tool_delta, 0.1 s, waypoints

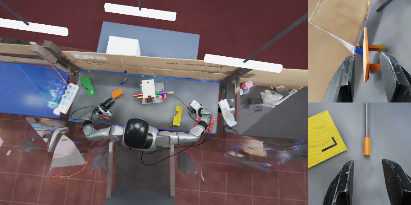R 261 1226 162, -54 73 41, 61 2 79, 29. L -299 1202 200, 72 13 68, 28 84 -47, 25. Camera 1270, 0 99 15, 100 0 0

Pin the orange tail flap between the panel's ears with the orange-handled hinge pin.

R499501498499502500501 L492496496501499502501
